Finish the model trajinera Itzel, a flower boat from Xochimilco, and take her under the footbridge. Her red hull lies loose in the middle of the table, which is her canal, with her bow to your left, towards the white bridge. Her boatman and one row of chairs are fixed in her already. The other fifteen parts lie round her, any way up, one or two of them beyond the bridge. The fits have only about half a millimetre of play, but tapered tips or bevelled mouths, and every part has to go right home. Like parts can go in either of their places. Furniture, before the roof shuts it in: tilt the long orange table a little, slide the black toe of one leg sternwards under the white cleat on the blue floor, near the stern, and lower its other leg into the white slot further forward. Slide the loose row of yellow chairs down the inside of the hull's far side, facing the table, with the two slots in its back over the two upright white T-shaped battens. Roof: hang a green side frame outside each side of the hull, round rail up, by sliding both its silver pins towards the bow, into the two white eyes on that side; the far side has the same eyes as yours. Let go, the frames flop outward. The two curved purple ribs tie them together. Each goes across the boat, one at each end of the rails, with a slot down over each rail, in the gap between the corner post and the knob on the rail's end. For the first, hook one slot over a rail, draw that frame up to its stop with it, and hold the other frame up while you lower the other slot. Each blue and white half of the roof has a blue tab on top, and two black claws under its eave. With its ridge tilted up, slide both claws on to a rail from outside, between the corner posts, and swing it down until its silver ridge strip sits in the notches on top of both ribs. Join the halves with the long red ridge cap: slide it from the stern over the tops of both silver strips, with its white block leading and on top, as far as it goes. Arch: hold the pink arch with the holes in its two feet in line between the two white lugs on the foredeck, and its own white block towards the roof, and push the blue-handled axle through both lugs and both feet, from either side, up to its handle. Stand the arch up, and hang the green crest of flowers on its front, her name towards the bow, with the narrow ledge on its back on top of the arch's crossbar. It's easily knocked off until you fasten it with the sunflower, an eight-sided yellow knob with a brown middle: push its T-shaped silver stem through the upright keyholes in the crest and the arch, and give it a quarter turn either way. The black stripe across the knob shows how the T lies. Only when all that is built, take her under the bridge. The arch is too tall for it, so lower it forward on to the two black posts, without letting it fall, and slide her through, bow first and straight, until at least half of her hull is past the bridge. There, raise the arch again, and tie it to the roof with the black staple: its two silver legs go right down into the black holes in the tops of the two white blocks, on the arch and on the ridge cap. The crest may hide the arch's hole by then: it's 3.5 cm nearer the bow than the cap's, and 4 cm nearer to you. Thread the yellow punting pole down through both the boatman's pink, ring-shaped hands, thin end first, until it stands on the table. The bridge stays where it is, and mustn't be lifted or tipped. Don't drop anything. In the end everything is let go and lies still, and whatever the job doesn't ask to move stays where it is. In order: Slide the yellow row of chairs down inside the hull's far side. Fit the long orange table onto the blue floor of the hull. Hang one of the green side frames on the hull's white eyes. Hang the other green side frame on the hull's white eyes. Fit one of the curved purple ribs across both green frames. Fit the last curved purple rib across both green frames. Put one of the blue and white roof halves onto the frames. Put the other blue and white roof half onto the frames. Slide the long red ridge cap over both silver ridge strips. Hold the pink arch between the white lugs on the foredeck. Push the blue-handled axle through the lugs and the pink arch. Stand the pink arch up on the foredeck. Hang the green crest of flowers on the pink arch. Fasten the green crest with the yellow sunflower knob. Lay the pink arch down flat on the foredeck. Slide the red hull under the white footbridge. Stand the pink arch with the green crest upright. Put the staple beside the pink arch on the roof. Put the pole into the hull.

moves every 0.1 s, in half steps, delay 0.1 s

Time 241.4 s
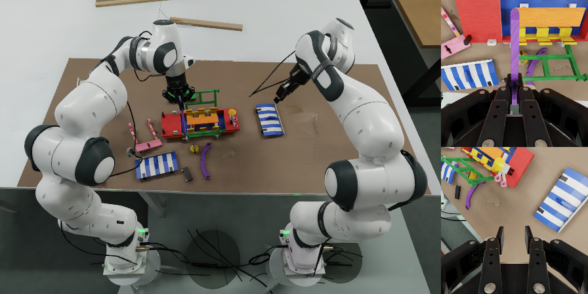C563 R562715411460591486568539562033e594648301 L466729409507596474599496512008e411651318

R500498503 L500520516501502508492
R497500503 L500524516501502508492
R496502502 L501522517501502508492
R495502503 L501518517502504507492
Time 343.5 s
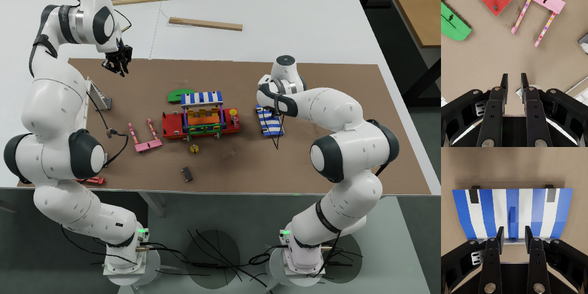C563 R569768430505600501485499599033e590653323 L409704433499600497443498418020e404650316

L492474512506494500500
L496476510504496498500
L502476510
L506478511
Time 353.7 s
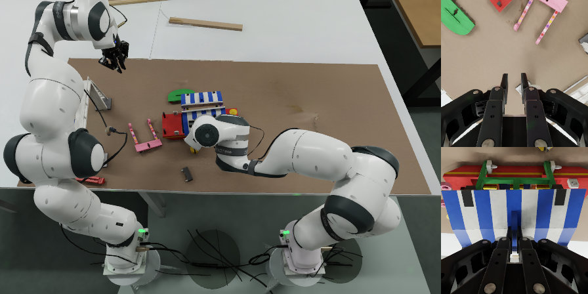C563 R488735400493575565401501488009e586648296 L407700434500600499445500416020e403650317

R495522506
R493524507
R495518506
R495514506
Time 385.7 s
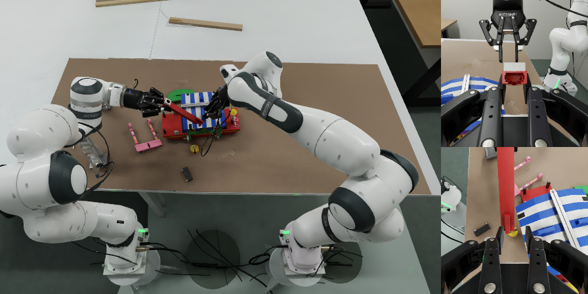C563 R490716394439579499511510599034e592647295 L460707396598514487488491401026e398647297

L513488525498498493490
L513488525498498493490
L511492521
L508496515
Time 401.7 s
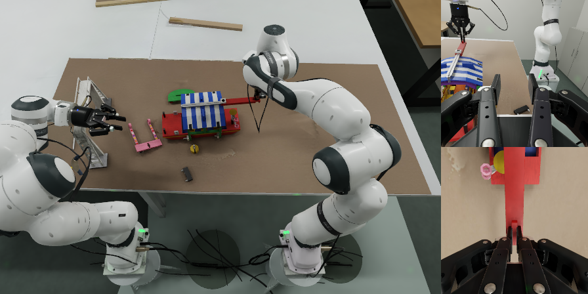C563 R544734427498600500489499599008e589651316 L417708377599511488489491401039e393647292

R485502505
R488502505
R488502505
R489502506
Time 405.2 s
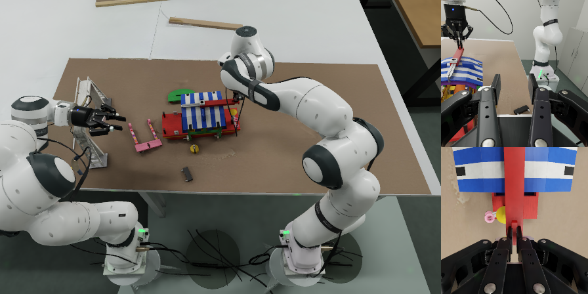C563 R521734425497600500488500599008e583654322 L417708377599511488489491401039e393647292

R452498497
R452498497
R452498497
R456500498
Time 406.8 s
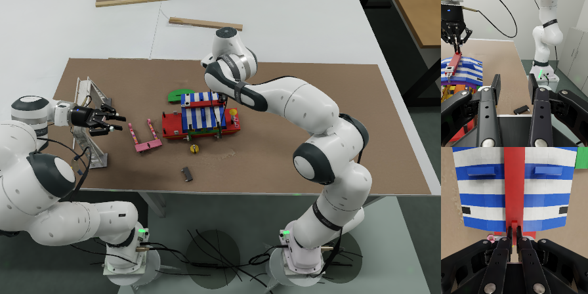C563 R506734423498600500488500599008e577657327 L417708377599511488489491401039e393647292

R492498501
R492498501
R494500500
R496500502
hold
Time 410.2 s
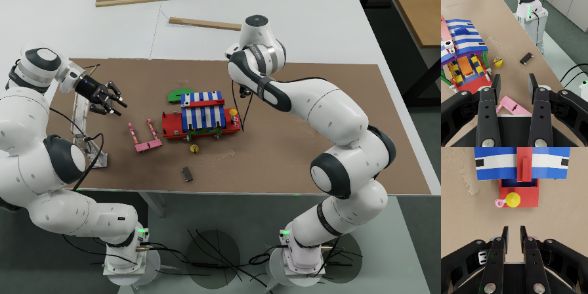C563 R529720421498600502489498599020e587650314 L413711393575558469460503408039e395648305

R584490459 L495530517518518522500
R587490456496496496500 L493534517521520524500
R598490456494496498500 L493538517523522528500
R578492463 L495530514518518522500
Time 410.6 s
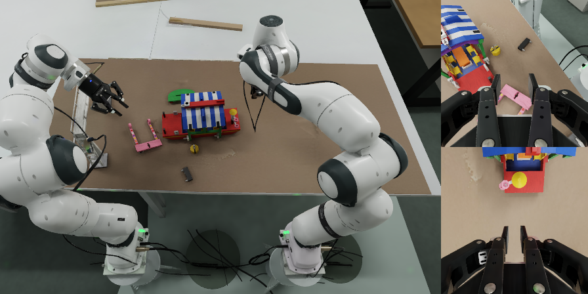C563 R540718419499600502489498599020e590649308 L412715395567567468454504412039e396648306

R583490461 L497530513520520523500
R584490459 L494536513524522527500
R582492458 L492536512524522527500
R584492459 L496544510527526532500
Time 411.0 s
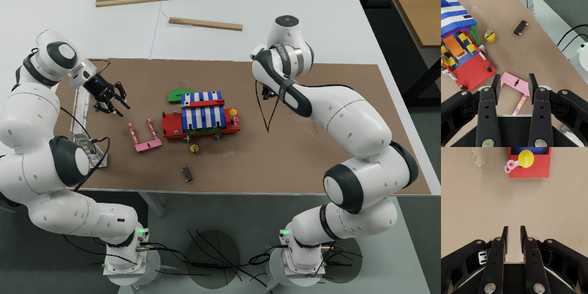C563 R552716416499600501489499599020e593648303 L412720398556576468446504416039e397648306

R581492460 L498550506529528536500
R559494464 L497560500531532541500
R538498469 L498562496532534542500
R520500475 L497564495534534540500
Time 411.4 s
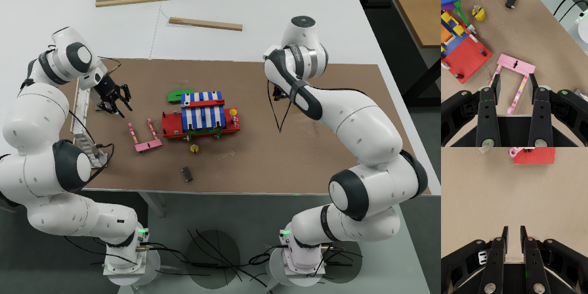C563 R561715414499600501489498599020e595647298 L411727400537588470436501423039e399647304

R513502477 L495566493534534540500
R510502480 L494566492534536540500
R512502481 L495566490532536542500
R509500484 L497566492532536542500
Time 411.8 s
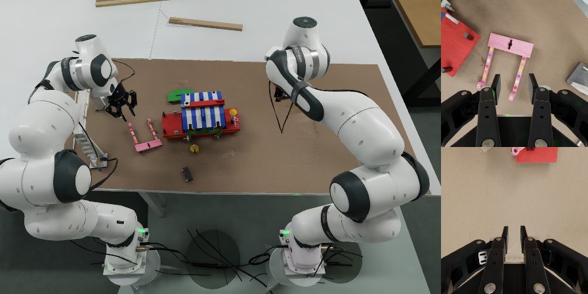C563 R562715413499600501488499599020e596647297 L410737402514597478426495433039e400647299

R508500488 L495566493532534542500
R505500494 L495566493532534542500
R504500498 L495568493532532542500
L495568493531532538500
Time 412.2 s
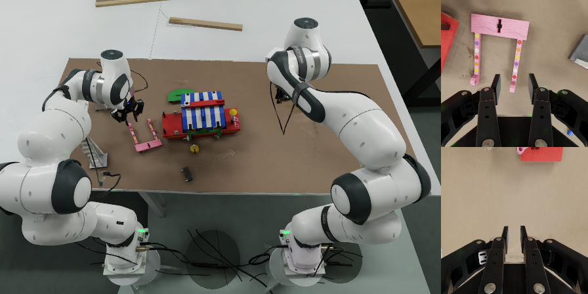C563 R563715411499600499488500599020e596647296 L409748403490599490418486444039e402647295

L495562493529528534500
L495552493524524527500
L495540493518520519500
L494532495515516513500
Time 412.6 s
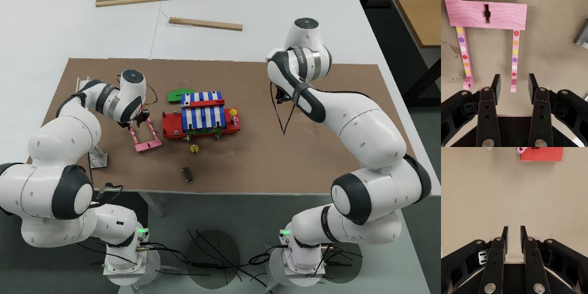C563 R563715411499600499488500599020e596647296 L408758403473596503415478452039e403647294

L494524498512512511500
L494520498510510509500
L496520499509508505500
L497520500507508504500
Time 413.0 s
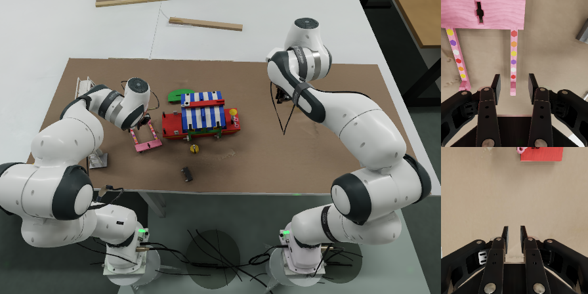C563 R563715411499600499488500599020e596647296 L407762403469595507415475454039e403647294

L496522502506508502500
L497522503506508502500
L500518503506508502500
L501512501506506502500
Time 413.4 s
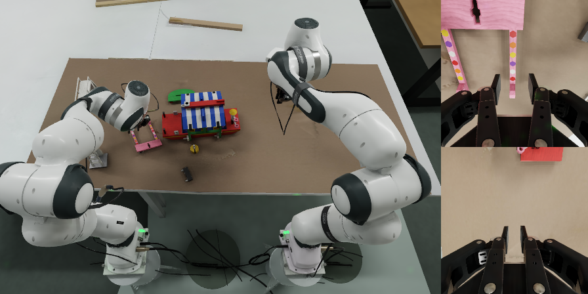C563 R563715411499600499488500599020e596647296 L406764403468594508415475454039e403647294

L503508500504506501500
L504506501504506501500
L504504501504506501500
L504504501504506501500
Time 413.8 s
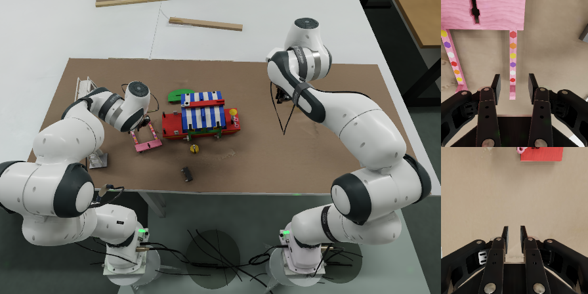C563 R563715411499600499488500599020e596647296 L406765403468594508415475454039e404647295

L503504500504506501500
hold
hold
L499496499
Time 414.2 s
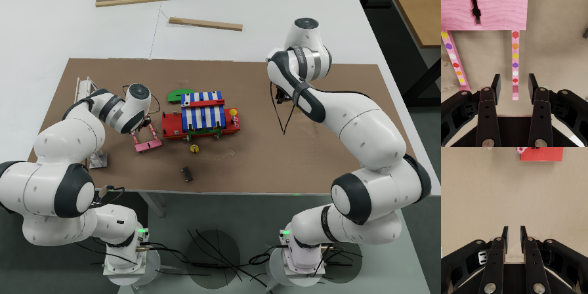C563 R563715411499600499488501599020e596647296 L406766403468594510413475456039e404647295

L499494499
L499494499
L500496497
L500498497
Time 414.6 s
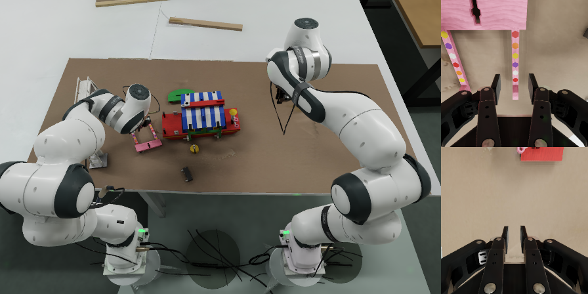C563 R563715411499600499488501599020e596647296 L406765403468594511413476456039e404647294

hold
hold
hold
hold
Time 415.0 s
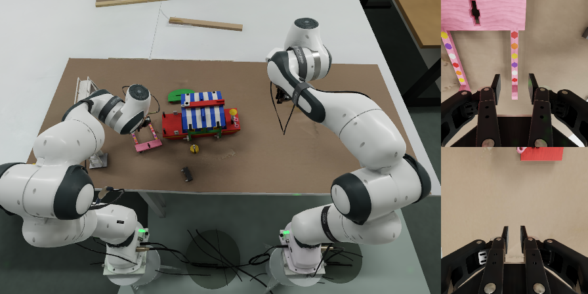C563 R563715411499600499488501599020e596647296 L406765403468594511413476456039e404647294

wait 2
L493520502
L488534505
L488538505
L488542508
L488542511
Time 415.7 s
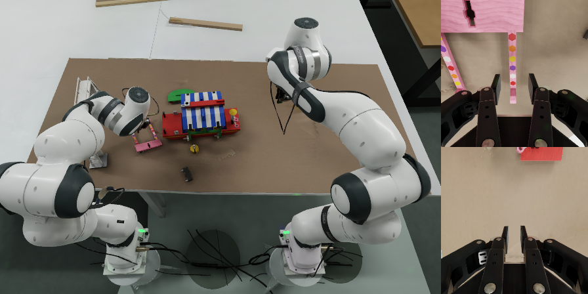C563 R563715411499600499488500599020e596647296 L405768403467594512413475456039e404647295

L489540512
L489536512
L491534510
L491530510
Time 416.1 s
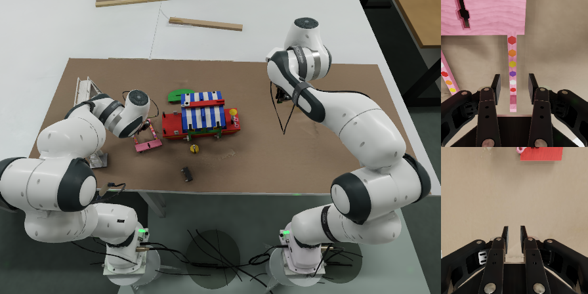C563 R563715411499600499488500599020e596647296 L403772403467594512413475457039e404647298

L491528510
L491526510
L491526510
L492522509
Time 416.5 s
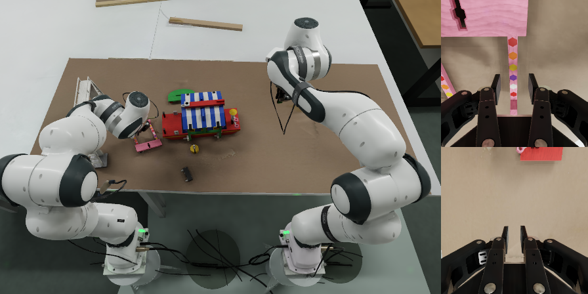C563 R563715411499600499488500599020e596647296 L403775403467594512413475457039e404647300

L494518510
L495514509
L495512509
L495510509
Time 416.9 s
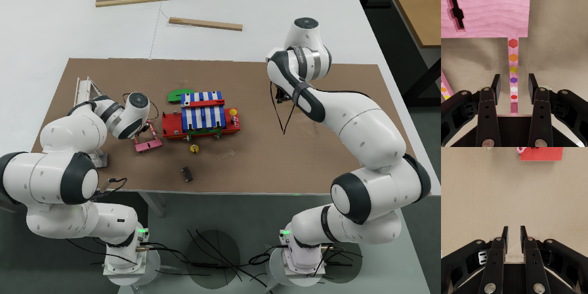C563 R563715411499600499488500599020e596647296 L402776403467594511413475457039e404647302

L495510509
L496508507
L499506507
L502502507
L503498505
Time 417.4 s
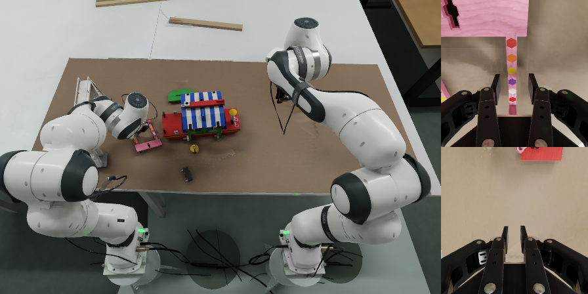C563 R563715411499600499488500599020e596647296 L401778404468594511414476456039e404647303

L503496505
L503496503
hold
hold
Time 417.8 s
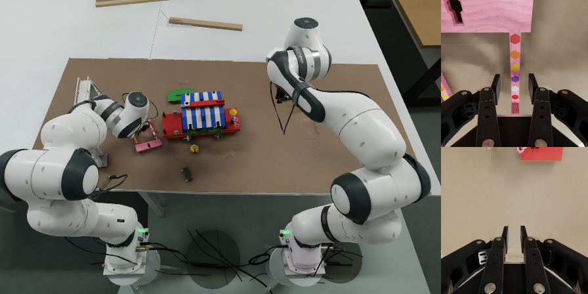C563 R563715411499600499488500599020e596647296 L402778405468594511413476456039e404647304

L498500496
L498500496
L498500496
L498500496
L498500496
L498500496
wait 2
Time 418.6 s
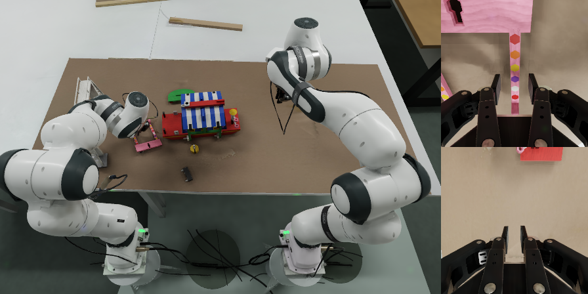C563 R563715411499600499488500599020e596647296 L402778405468594511413476456039e404647304

L501500499499500501461
L501500499500500500461
L500498500500500500461
L500498500500500500475
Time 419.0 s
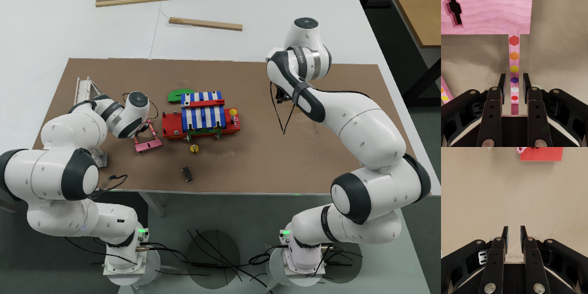C563 R563715411499600499488500599020e596647296 L402778404468594511413475456018e404647304

L500498500500500500490
L500498500500500500490
L500498500500500500490
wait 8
R481488491506488502500 L500488500
R464476484513476506500 L500476500
R447464475520464510500 L500460500
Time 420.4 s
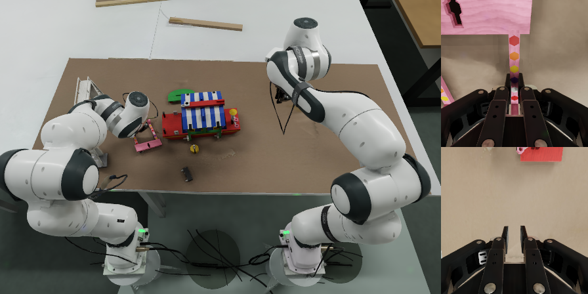C563 R562715411499600500486500599020e596647295 L401777405467594510414475456011e404647303

R440458468525456514500 L504446498
R442462462524456516500 L511426494498496496490
R447470461522458517500 L516412490495492490490
R454478465519462517500 L518412489495492488490
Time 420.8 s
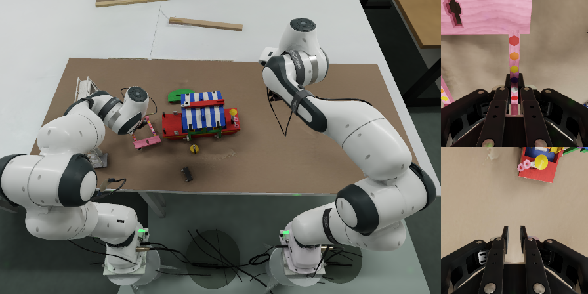C563 R554708408495599510468489594020e598647290 L401770405467594510415474454011e404647299

R456484469517464517500 L521408489495490485490
R457484470515466516500 L523408489493486481490
R456484472515466516500 L528408487492482479490
R468490479512474513500 L521434492493488483490
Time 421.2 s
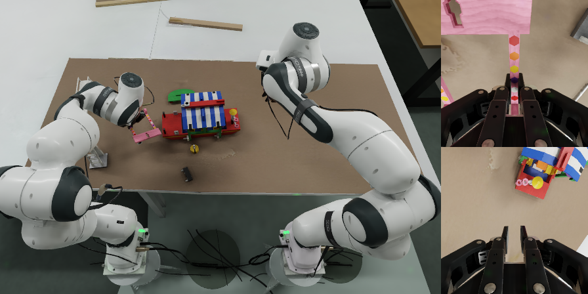C563 R547703405488598516454480587020e600648283 L404756404472596505417478448011e403647292

R466490478512474513506 L522434493493488483490
R463488478514472515506 L526432491490484481490
R457484476515468516505 L531420492490482478490
R469488478512474513500 L524436497492486482490
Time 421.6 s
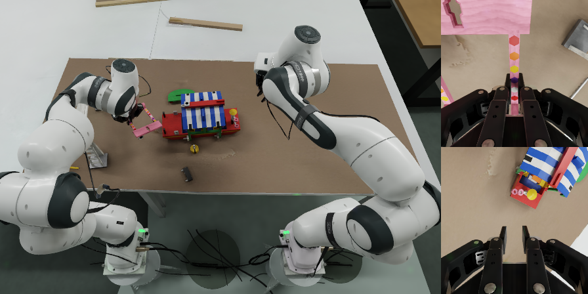C563 R542700403482596520445474579026e602648280 L407745402478598499421482442011e402647289

R467486476514474515500 L531436495493484481490
R463482475515470516500 L542436492490482478490
R460482476515468516500 L547434489491478476490
R456478472517464517504 L559432488490474475490
